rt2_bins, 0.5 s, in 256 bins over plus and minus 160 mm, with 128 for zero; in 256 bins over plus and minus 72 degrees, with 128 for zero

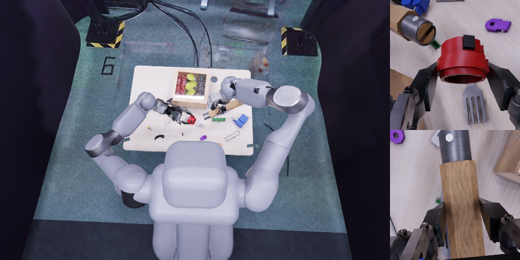R 485 -111 110, -2 13 -99, 91 42 4, 40. L 436 38 78, -13 -82 -55, -80 41 -43, 51. Camera -40 0 1374, 30 1 -95, 4 -100 0

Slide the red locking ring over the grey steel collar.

0 128 128 128 129 127 128 255 128 106 129 120 139 132 226
